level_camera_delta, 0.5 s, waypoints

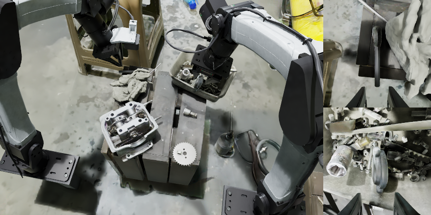R 115 617 404, -20 98 4, 93 20 -32, 34. L -132 638 483, 33 94 -8, -3 -8 -100, 23. Camera 701, 0 90 45, 100 0 0

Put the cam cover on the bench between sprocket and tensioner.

R502506509500500500501 L500500500500500500501
